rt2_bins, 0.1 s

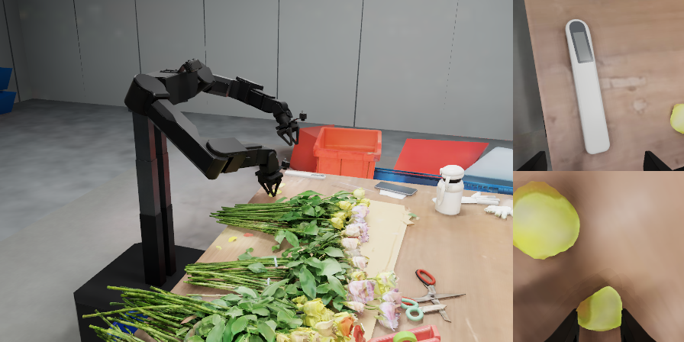R 416 17 23, 9 15 -98, 85 -52 0, 26. L 418 323 147, 46 -24 -85, -18 -97 17, 59. Camera 973 -1739 788, -31 89 -34, 94 33 0

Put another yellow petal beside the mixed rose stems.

0 128 128 128 128 128 128 194 128 128 128 128 128 128 103
